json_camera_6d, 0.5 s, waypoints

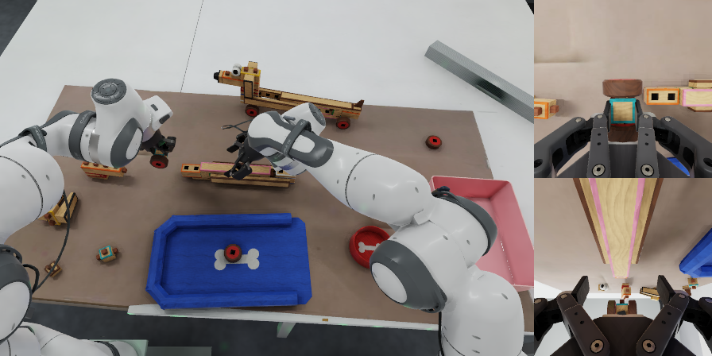R -123 -46 1048, -72 33 62, -5 86 -51, 87. L -320 -80 1014, 0 28 96, 100 6 -2, 31. Camera 975, 2 -51 -86
{"right": {"position": [-0.123, -0.046, 1.048], "rotation": [0.695, 0.396, 0.599, -0.049, 0.858, -0.511], "gripper": 0.087}, "left": {"position": [-0.320, -0.080, 1.014], "rotation": [0.060, -0.958, 0.282, 0.998, 0.058, -0.016], "gripper": 0.031}}

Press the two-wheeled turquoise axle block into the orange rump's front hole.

{"right": {"position": [-0.125, -0.049, 1.052], "rotation": [0.696, 0.401, 0.596, -0.056, 0.857, -0.512], "gripper": 0.088}, "left": {"position": [-0.320, -0.080, 1.014], "rotation": [0.059, -0.958, 0.282, 0.998, 0.056, -0.016], "gripper": 0.000}}
